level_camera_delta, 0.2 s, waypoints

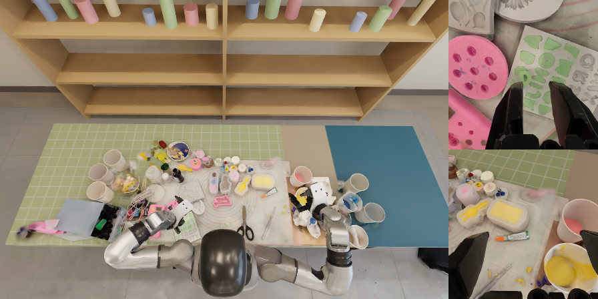R 288 814 239, -30 61 73, 94 5 34, 81. L -173 966 161, 20 97 16, 65 -1 -76, 21. Camera 1024, 1 89 45, 100 -1 0

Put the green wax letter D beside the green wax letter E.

R500500500 L490506500500491500501
